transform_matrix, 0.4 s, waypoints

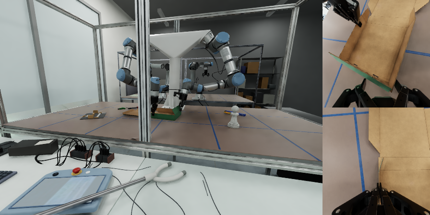R 546 -99 39, -8 -9 -99, -99 16 7, 4. L 384 118 41, 30 -19 -94, -94 -24 -25, 88. Camera 1688 256 341, -95 -23 -20, -24 97 0
right matrix: -0.149 -0.985 -0.083 0.546 -0.983 0.157 -0.093 -0.099 0.105 0.068 -0.992 0.039; gripper: 0.004
left matrix: 0.181 -0.937 0.298 0.384 -0.952 -0.243 -0.186 0.118 0.247 -0.250 -0.936 0.041; gripper: 0.088

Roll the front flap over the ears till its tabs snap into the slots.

right matrix: -0.148 -0.985 -0.084 0.546 -0.983 0.156 -0.092 -0.099 0.104 0.069 -0.992 0.040; gripper: 0.000
left matrix: 0.116 -0.942 0.315 0.384 -0.984 -0.152 -0.091 0.111 0.134 -0.299 -0.945 0.047
